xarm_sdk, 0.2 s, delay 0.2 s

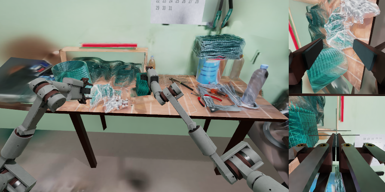R 854 -21 220, 99 13 -1, 0 1 100, 1. L 715 283 150, 81 -8 -58, -57 10 -81, 61. Base. Camera 105 2 534, 83 0 -56, 0 -100 0
right.set_servo_cartesian([853.7, -21.0, 219.9, 90.3, 0.7, 97.7])
right.set_gripper_position(14)
left.set_servo_cartesian([714.9, 282.8, 149.6, -125.6, 1.8, -97.1])
left.set_gripper_position(662)
base.move(0.0, 0.0, 0.0)

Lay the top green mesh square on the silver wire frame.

right.set_servo_cartesian([857.0, -21.2, 288.0, 90.1, 0.8, 97.7])
right.set_gripper_position(0)
left.set_servo_cartesian([714.9, 282.8, 149.7, -125.5, 1.7, -97.1])
left.set_gripper_position(674)
